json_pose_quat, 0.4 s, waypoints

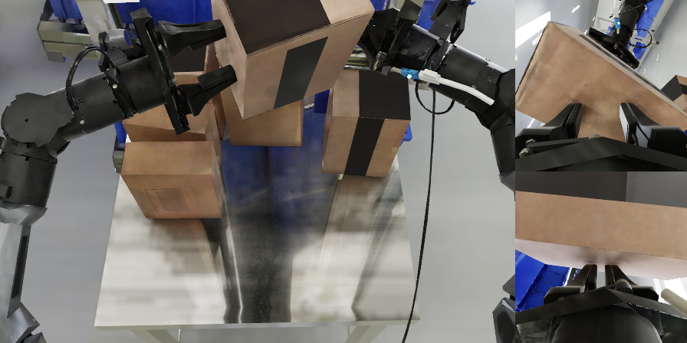R 422 -96 469, 50 86 14, -35 5 94, 9. L 358 55 476, 44 -90 1, -24 -13 -96, 46. Camera -33 -7 881, 50 4 -87, 1 -100 -3
{"right": {"position": [0.422, -0.096, 0.469], "rotation": [0.314, 0.065, 0.654, 0.685], "gripper": 0.009}, "left": {"position": [0.358, 0.055, 0.476], "rotation": [0.066, -0.252, 0.657, -0.707], "gripper": 0.046}}

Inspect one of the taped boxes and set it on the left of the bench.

{"right": {"position": [0.415, -0.089, 0.466], "rotation": [0.303, 0.050, 0.661, 0.685], "gripper": 0.010}, "left": {"position": [0.355, 0.052, 0.474], "rotation": [0.361, 0.052, 0.701, -0.613], "gripper": 0.045}}
